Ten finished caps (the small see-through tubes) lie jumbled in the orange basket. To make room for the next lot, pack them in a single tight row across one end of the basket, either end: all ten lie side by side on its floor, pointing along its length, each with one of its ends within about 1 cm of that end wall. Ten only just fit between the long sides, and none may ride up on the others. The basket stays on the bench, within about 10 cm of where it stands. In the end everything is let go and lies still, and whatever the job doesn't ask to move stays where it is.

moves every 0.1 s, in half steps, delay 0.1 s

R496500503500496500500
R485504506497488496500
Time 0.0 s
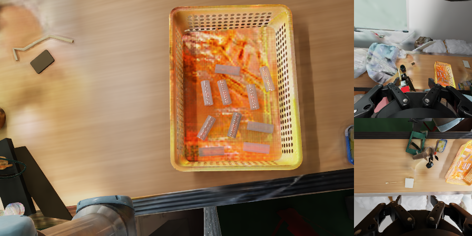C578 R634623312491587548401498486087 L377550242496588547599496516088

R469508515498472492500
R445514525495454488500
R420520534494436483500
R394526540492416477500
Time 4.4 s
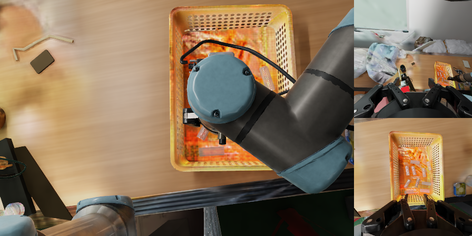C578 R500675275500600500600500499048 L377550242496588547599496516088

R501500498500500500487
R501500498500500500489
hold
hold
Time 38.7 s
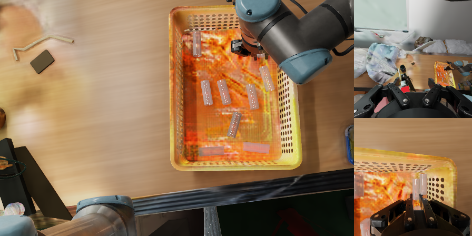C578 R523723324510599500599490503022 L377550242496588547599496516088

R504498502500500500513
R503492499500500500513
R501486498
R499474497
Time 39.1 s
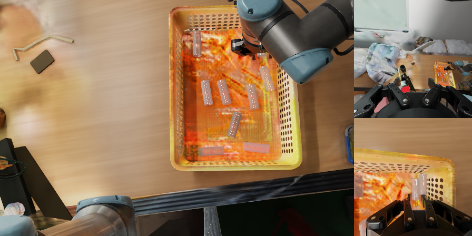C578 R523723324510599500599490503035 L377550242496588547599496516088

R496466498
R496458500
R493456501
R494466499
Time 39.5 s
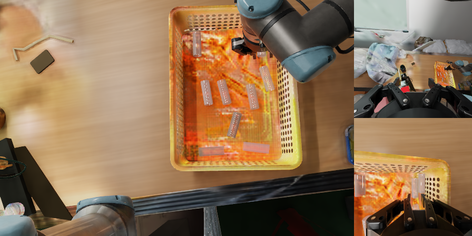C578 R524720324510599500599490503035 L377550242496588547599496516088

R496476500
R496484500
R497490501
R497494501
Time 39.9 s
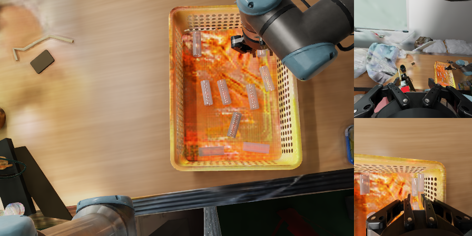C578 R523716324510599500599490503035 L377550242496588547599496516088

R498496499
hold
hold
hold
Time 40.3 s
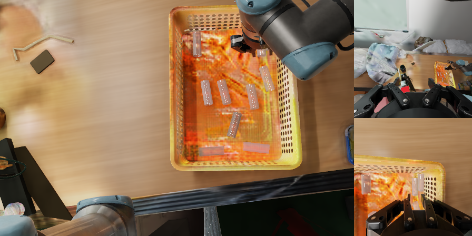C578 R523716324510599500599490503035 L377550242496588547599496516088

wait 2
R499502497
R498502495499506502500
R496502486499512502500
R492502477498522504500
R489500466498530504500
R485500457496538503500
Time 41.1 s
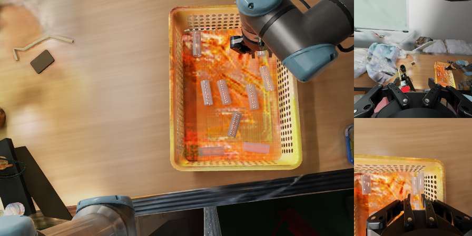C578 R523716322510600500600490498035 L377550242496588547599496516087

R481500446495548504500
R479500438494556503500
R479502429494562503500
R478500424492568502500
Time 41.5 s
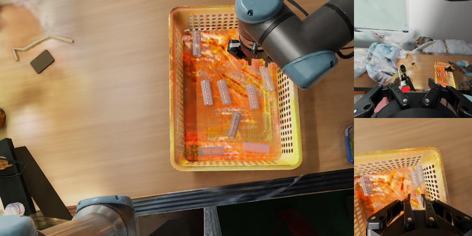C578 R520716316508600496598492480035 L377550242496588547599496516087

R477500417492574502500
R477500412491578500500
R478500408489582499500
R478498403488584498500
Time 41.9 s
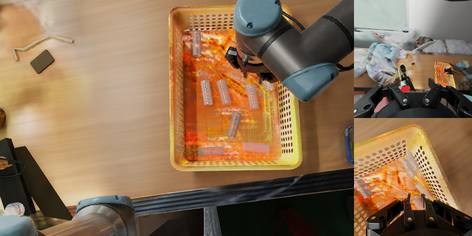C578 R518716307505600491587492452035 L377550242496588547599496516087

R479498402487586495500
R481498403487586495500
R481496401486586492500
R483496402486584492500
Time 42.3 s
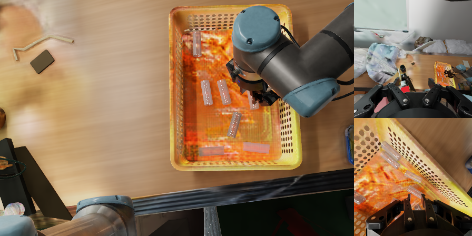C578 R515716295502599485565488425035 L377550242496588547599496516087

R486496405485582490500
R487496408485580490500
R489496412486576488500
R491496417486572488500
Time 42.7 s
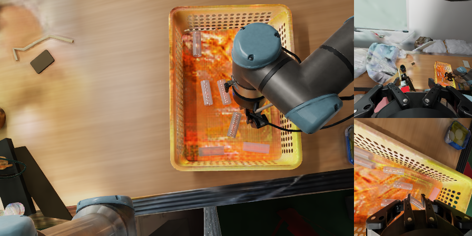C578 R513715284499598479535481408035 L377550242496588547599496516087

R492496423486566488500
R495496431486558488500
R494496440488552489500
R496496450490544490500
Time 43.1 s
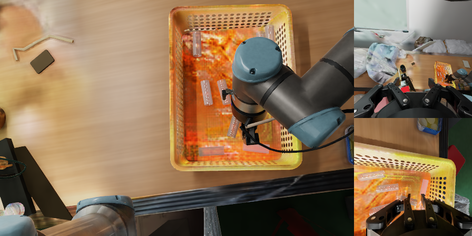C578 R512715274497597474507474404035 L377550242496588547599496516087

R497496460493534492500
R498498471494524494500
R499498481496516495500
R500498488496510498500
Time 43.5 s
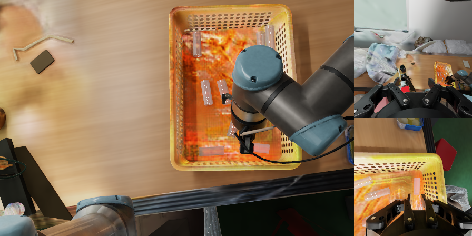C578 R511714269497596471491471405035 L377550242496588547599496516087

R501500494
hold
hold
hold
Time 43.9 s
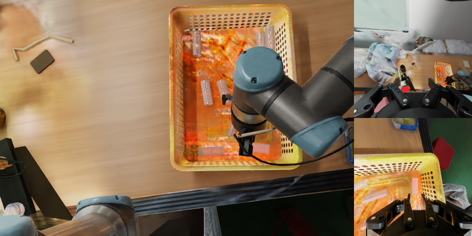C578 R511714268496595470488470405035 L377550242496588547599496516087

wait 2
R500510500
R499522497
R500526496
R499534493
R499538490
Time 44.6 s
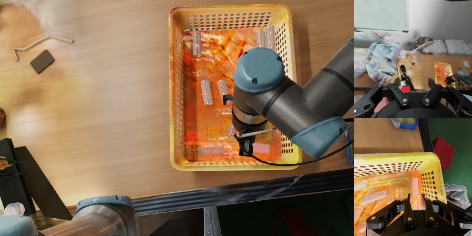C578 R512716268496595470488470405035 L377550242496588547599496516087

R497534489
R497532489
R498528492
R498522492500498500465
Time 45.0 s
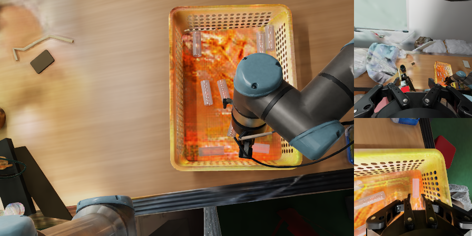C578 R512720267496595470488470405035 L377550242496588547599496516087

R498516495500498500465
R499512497500498500465
R499508497
R499506497500498500473
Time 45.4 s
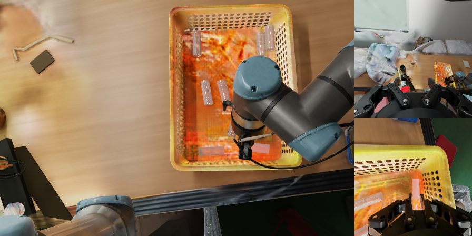C578 R511722266496595470488470405024 L377550242496588547599496516087

R499504497500500500480
R501492503500500500480
R502480505501500498480
R502468508
R502458513
R500454516
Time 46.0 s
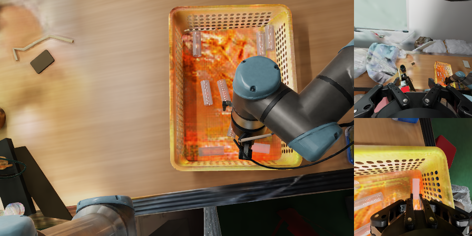C578 R512721266497595470488470405020 L377550242496588547599496516087

R499454513
R500452509
R501462507
R500472504
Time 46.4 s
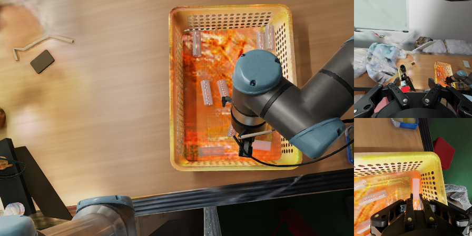C578 R512716268497595470488470405020 L377550242496588547599496516087

R500482504
R500490504
R500492504
R501496503
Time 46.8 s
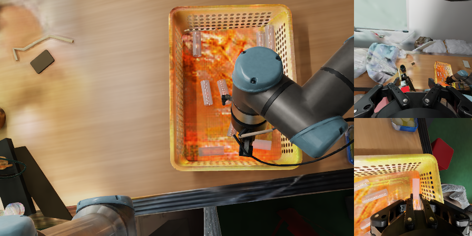C578 R512713268497596471488470405020 L377550242496588547599496516087

hold
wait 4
R499502502499498502490
R497500505501494503490
R492500514502488505490
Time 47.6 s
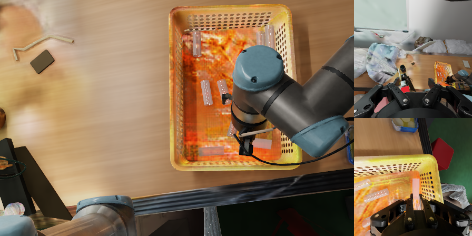C578 R512713268497596471488471405020 L377550242496588547599496516087

R486500522504478509490
R480500532507470513490
R476500544509460516490
R472500555510452519490
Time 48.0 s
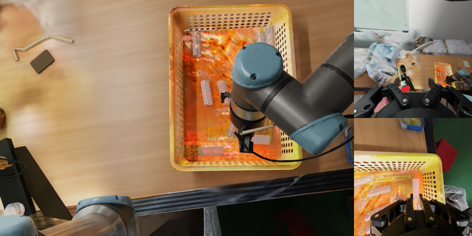C578 R510713271496596472497472404020 L377550242496588547599496516087

R468498562513444523490
R465498572514438524490
R462498577518430526490
R461498584520426527490
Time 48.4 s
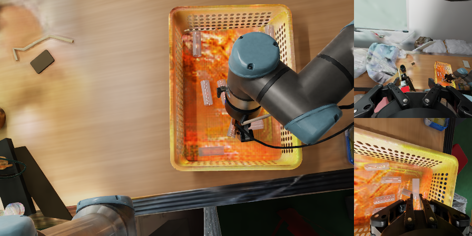C578 R507712278493597476521477405021 L377550242496588547599496516087

R458498589522422526490
R458496593522418526490
R459496596525416525490
R459496596526414523490
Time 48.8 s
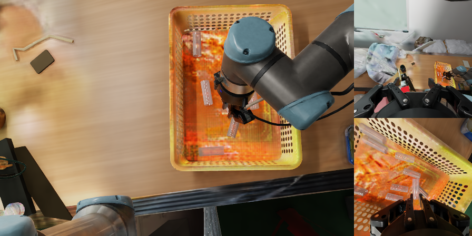C578 R502712288489598481552490415021 L377550242496588547599496516087

R460496597527414522490
R461496595528414520490
R464494594529416518490
R466494591530420516490
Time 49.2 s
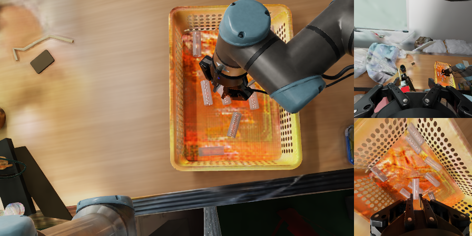C578 R497711300485598487579504439021 L377550242496588547599496516087

R470494588528422515490
R473496583527428513490
R474496577526432512490
R478496570523440508490
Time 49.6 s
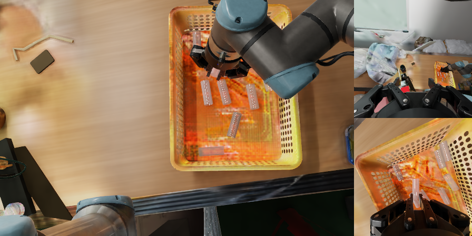C578 R493710310481598493594516469021 L377550242496588547599496516087

R480496562521446507490
R483498552518454505490
R486498542514464503490
R490500531510474503490
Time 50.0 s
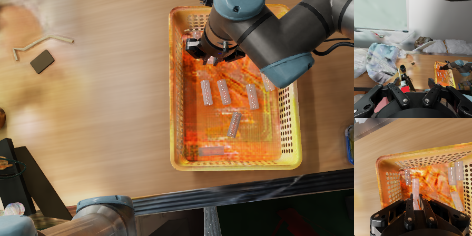C578 R491710318479598498598521493021 L377550242496588547599496516087

R494500519506484501490
R496500511504492502490
R499502506
hold
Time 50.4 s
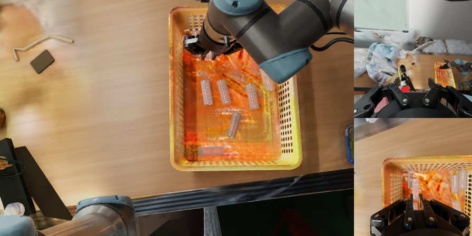C578 R490710321478598499598522502021 L377550242496588547599496516087

hold
hold
hold
hold
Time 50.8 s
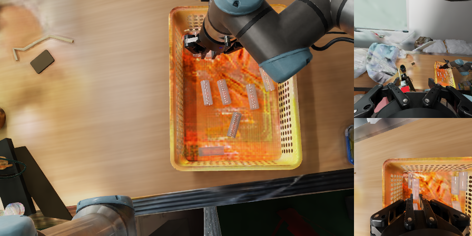C578 R490710321478598499597522503021 L377550242496588547599496516087

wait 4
R498510499
R498522499
R498534499
R497542501
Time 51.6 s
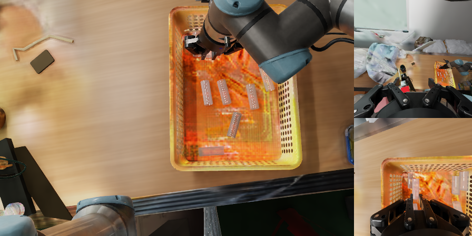C578 R490711321478598499598522502021 L377550242496588547599496516087

R496544500
R494546499
R492546498
R492540498
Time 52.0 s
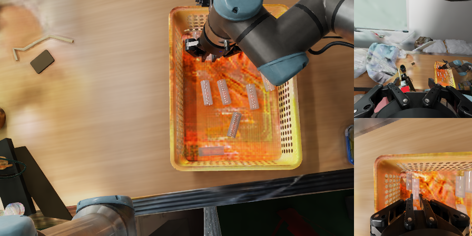C578 R490716321478598499598522502021 L377550242496588547599496516087

R491534500
R490528501
R484518505
R476512507
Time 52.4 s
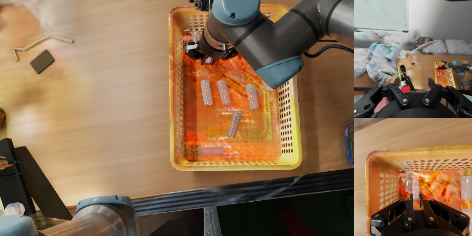C578 R489721321478598499598522502021 L377550242496588547599496516087

R469504510
R466502511
R472500510
R477500508
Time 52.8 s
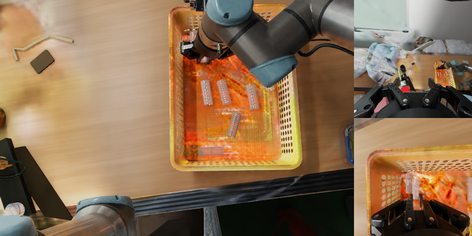C578 R486722322478598499598522502021 L377550242496588547599496516087

R481498506
R486500504501500498514
R489500503501500498514
R495500502500500500514
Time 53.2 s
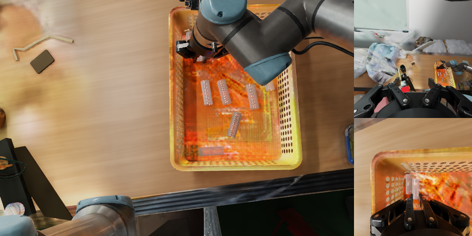C578 R483722323478598499598522502021 L377550242496588547599496516087

R495500502500500500514
R498494499500498500514
R501486498
R504476497
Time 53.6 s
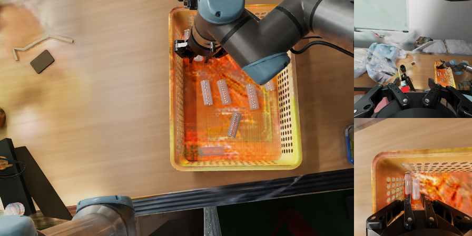C578 R483722323478598499598522502034 L377550242496588547599496516087

R505464498
R507454499
R509452500
R506462501
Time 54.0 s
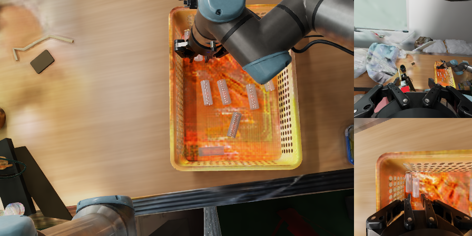C578 R483719322479598499598521503034 L377550242496588547599496516087

R504472502
R502482501
R501488503
R501492503
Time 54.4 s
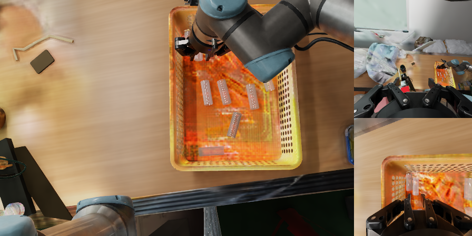C578 R484716322479598499598521503034 L377550242496588547599496516087

R501492503
R499494502
R499496502
hold
